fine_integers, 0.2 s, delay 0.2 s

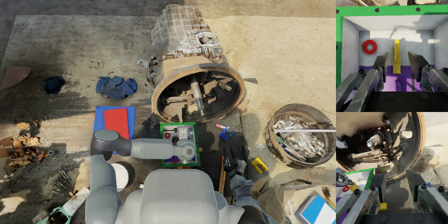R 335 -265 285, 94 14 -32, 7 -97 -21, 34. L 436 -27 168, 47 7 -88, 7 -100 -4, 34. Camera 7 17 1583, 38 1 -93, 2 -100 -1
33502,-26541,28545,-23869,921,-16900,3397,43648,-2701,16750,-29891,-872,-7526,3435

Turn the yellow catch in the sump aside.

33520,-26544,28572,-23869,912,-16897,3384,43890,-2593,15818,-29894,-866,-7450,3387
